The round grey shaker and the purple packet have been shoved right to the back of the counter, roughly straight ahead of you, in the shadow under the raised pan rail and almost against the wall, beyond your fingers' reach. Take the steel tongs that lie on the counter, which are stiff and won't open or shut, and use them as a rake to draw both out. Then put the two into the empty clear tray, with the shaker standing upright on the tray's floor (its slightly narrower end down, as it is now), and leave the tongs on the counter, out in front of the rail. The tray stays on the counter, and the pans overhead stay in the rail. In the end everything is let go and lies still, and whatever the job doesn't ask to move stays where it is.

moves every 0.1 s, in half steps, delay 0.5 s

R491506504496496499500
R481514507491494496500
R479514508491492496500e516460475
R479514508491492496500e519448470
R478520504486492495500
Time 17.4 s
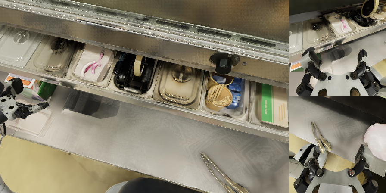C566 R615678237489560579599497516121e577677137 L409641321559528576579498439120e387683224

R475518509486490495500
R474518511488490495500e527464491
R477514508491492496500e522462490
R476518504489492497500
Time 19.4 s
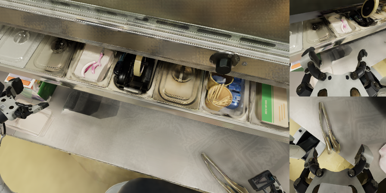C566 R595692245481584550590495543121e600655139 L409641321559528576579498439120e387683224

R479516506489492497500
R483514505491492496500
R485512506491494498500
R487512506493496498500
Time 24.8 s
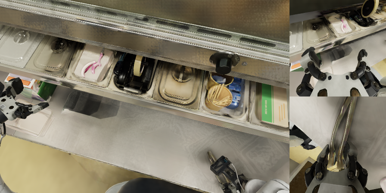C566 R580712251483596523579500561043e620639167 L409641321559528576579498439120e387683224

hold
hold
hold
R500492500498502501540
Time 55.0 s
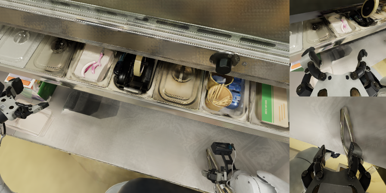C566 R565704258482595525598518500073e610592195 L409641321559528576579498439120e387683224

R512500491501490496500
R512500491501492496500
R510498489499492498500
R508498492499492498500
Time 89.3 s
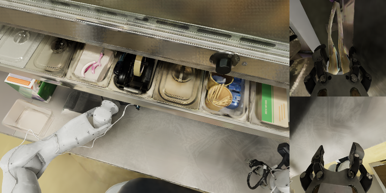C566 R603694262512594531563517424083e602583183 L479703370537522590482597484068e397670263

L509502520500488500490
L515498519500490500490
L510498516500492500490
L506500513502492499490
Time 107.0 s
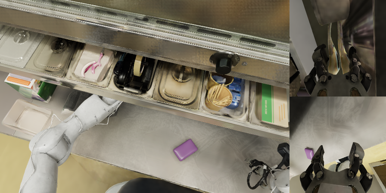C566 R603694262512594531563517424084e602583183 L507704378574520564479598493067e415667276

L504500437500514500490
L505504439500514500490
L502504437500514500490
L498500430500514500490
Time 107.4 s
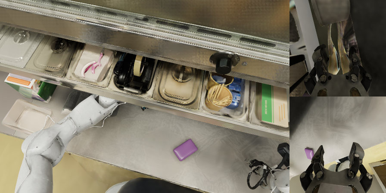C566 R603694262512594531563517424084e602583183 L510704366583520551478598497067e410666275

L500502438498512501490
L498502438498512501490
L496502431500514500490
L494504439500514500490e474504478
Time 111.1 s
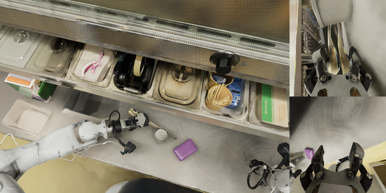C566 R603694262512594531563517424084e602583183 L500703313594521525478597502067e380658256

L440498499483480507490
L439498497477478506490
L450498492472480505490
L463502485468484504490
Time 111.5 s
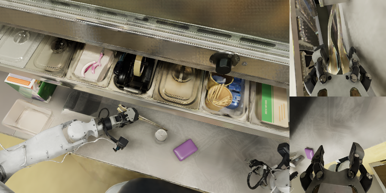C566 R603694262512594531563517424084e602583183 L488701318590525536476597493067e374650252

L471500483468486504490
L469500485468484504490
L472498489468484502490
L476500488468486502490
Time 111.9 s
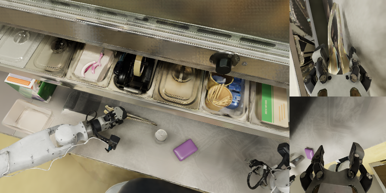C566 R603694262512594531563517424084e602583183 L475701318582535546474593475067e369640247

L480500489469486502490
L484500488469486500490
L486502487468486498490
L487504489468486496490
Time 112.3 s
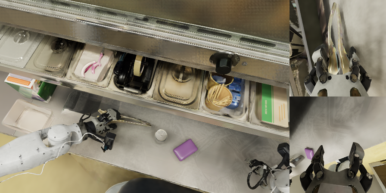C566 R603694262512594531563517424084e602583183 L468702314575548545477583450067e366632243

L489504490466486497490
L488504493467486498490
L488504493468486496490
L490506492468486496490
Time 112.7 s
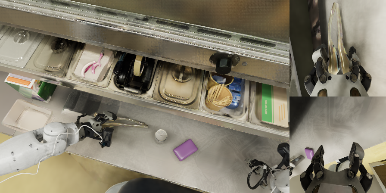C566 R603694262512594531563517424084e602583183 L464704311570559539483568428067e366628241

L490508494467488494490
L493506496467492492490
L491510496467492492490
L493508498466492490490
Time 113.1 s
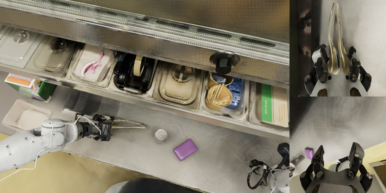C566 R603694262512594531563517424084e602583183 L462705308568566530493547412067e365627241

L494510500471492491490
L495510503478494494490
L498508501484496494490
L501506502493498496490
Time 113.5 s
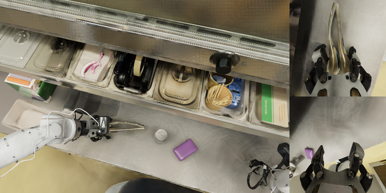C566 R603694262512594531563517424084e602583183 L460708305569570518502524403067e366629242

L500508500
L499510498496500499490
L499512498
L499510498495500497490
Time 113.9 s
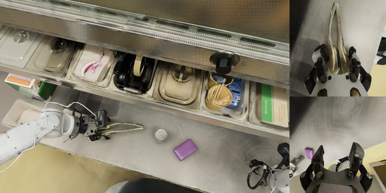C566 R603694262512594531563517424084e602583183 L458710305572569508507504400067e367632244

L499506498497500497533
L499504498498500501533
L499504498498500501528
L502500499498500499509
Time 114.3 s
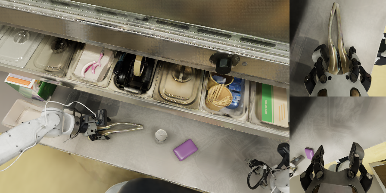C566 R603694262512594531563517424084e602583183 L458712305573568507508501400067e367633245

hold
hold
hold
hold
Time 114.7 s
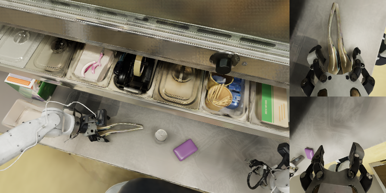C566 R603694262512594531563517424084e602583183 L458713305573568506508500400094e367634245

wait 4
L503476497
L505454495
L522428490502498501500
L539418483
L568422476504498501500
L584434474505496503500
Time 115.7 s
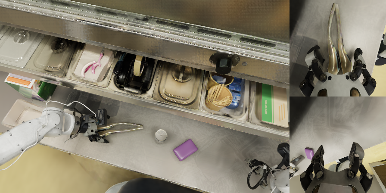C566 R603694262512594531563517424084e602583183 L458712304573568505508499400099e367634245

L585450471502496501500
L576460476
L571468477500496500500
L554474484
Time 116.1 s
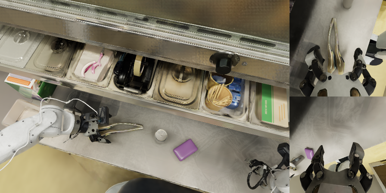C566 R603694262512594531563517424084e602583183 L464699302572569507511498401099e366630244

L556478483502498499500
L562482484502494501500
L572478477500496500500e543568546
L553484482e536556534
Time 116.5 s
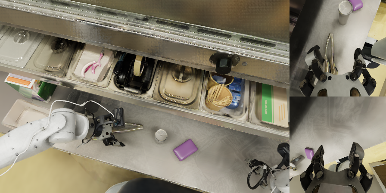C566 R603694262512594531563517424084e602583183 L479691297570570510515499401099e369634248

L556488483502496499500
L564494483501492502500
L576490474500494500500
L556492483
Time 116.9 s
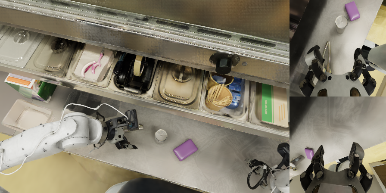C566 R603694262512594531563517424084e602583183 L491687294569572513519499402099e374642255

L557494481500498500500
L564498485501492502500
L573496481499492502500
L552496484
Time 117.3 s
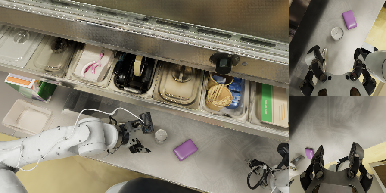C566 R603694262512594531563517424084e602583183 L503686291567572516524499403099e384653264

L553502488500496500500
L562512492501490502500
L567516487499492502500
L563524489499490502500
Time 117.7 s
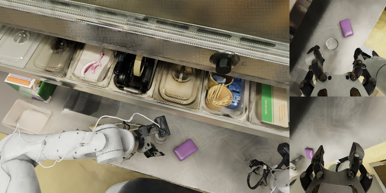C566 R603694262512594531563517424084e602583183 L515685287565573519528499404099e397659272

L557532497501488502500
L550532495499492502500
L529520499
L523516502501494502500e523490510
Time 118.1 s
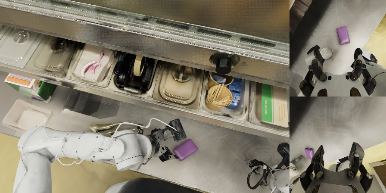C566 R603694262512594531563517424084e602583183 L527687285563574521533499406099e412663278

L524518504501492502500e525488510
L523518500
L519514501500496500500
L515510502
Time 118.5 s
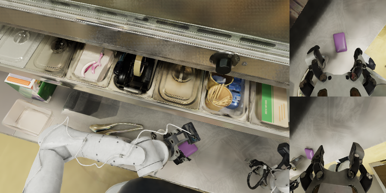C566 R603694262512594531563517424084e602583183 L538692283561576525539499408099e424665280

L513510501
L509508502500496500500
L509508502
L508508500
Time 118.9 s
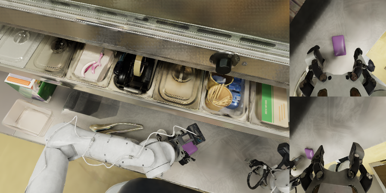C566 R603694262512594531563517424084e602583183 L542696284559576527542499409099e429664281

L507508502500498500500
L507506502
L505502503
hold
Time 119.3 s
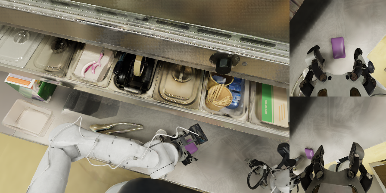C566 R603694262512594531563517424084e602583183 L544697284558576528544499410099e432665281

hold
hold
hold
hold
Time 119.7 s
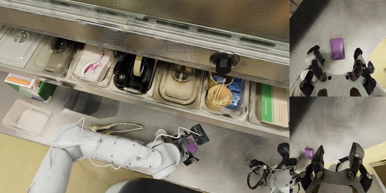C566 R603694262512594531563517424084e602583183 L546699284558577528544499410099e433665281

L502512499500498500492
L502522501500498500492
L504540499501498502495
L504548501
L504552499
L504548499498498501500
L501536498e501528479
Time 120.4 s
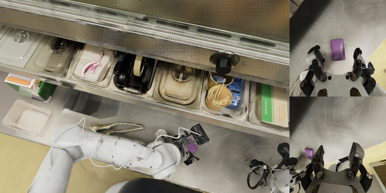C566 R603694262512594531563517424084e602583183 L546700284558576529545499411095e433666280

L499528498e499524482
L502514499498500501460
L500502500500500500460
L500496500500500500460
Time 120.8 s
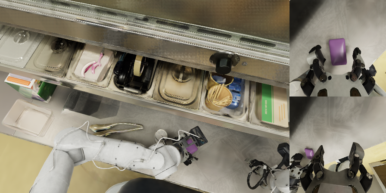C566 R603694262512594531563517424084e602583183 L547709285558576530546500411092e434670278

L500500500500500500460
L500500500500500500460
L500500500500500500460
L500500500500500500460
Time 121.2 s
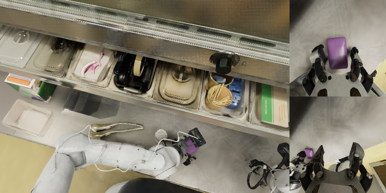C566 R603694262512594531563517424084e602583183 L548713284557577530547499412069e434673275

L499484498
L497468497
L499444498
L498430499
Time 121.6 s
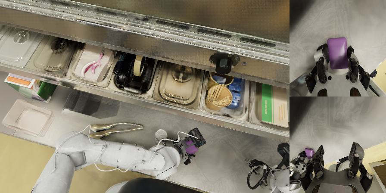C566 R603694262512594531563517424084e602583183 L548713284557576530547500412056e434673275

L498422499
L498422499
L500452500
L502480501
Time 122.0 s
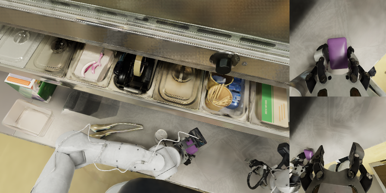C566 R603694262512594531563517424084e602583183 L547710284556577530547500412056e434671276

hold
hold
L487484506502500491490
L471470514506498482490
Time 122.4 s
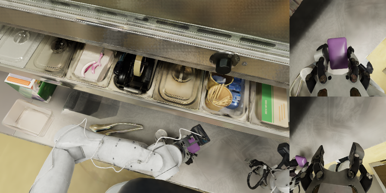C566 R603694262512594531563517424084e602583183 L546697283557577530547500412056e435666280

L450454523509494473490
L437442529510492466490
L435448529509492471490
L438462525508492475490
L451472519506494482490e432520454
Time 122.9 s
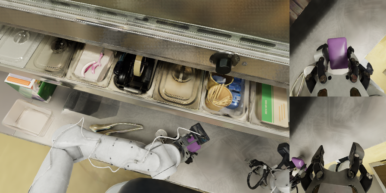C566 R603694262512594531563517424084e602583183 L544693284560574531547499412056e431666280

L447490520503492487490e438518452
L439496528503488487490
L441504526500488492490
L443512525499488496490
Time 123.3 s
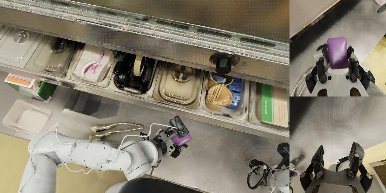C566 R603694262512594531563517424084e602583183 L533683290572557539551494414056e413669274

L441520526498486501490
L437526527496486501490
L459516519498490501490e469498469
L458520519498490501490e471498468
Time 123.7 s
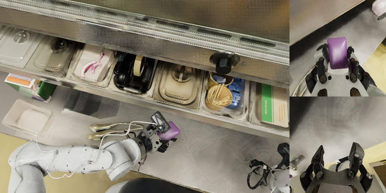C566 R603694262512594531563517424084e602583183 L522680295575548546556491418056e399671265

L448522522498488499490
L435530529499484502490
L456520520499490502490
L455518518496490501490
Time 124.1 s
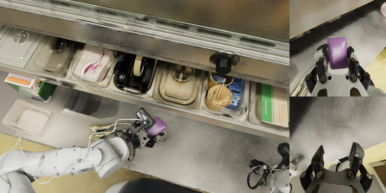C566 R603694262512594531563517424084e602583183 L510684301571548552564489423056e388668258

L442520524498486501490
L433524528498484501490
L455518518496490501490
L451514517496492501490
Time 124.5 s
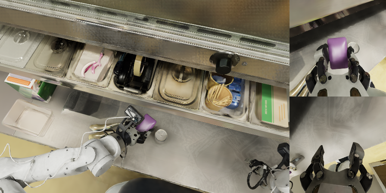C566 R603694262512594531563517424084e602583183 L500688305566549557570489429056e382666251

L439512518498488501490
L427516521497486503490e469458467
L453512510496492501490e481474476
L451506509498492501490
